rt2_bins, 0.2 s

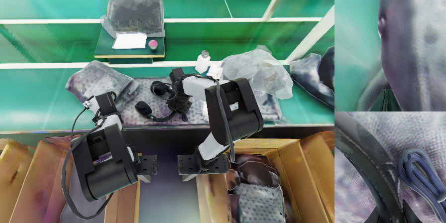R 250 -43 28, 7 16 -99, -49 -86 -17, 16. L 225 311 40, 42 58 -69, 80 -59 -1, 2. Camera -113 12 701, 47 -2 -88, -2 -100 1

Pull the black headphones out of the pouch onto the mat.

0 128 128 129 130 128 128 254 128 128 128 128 128 128 255
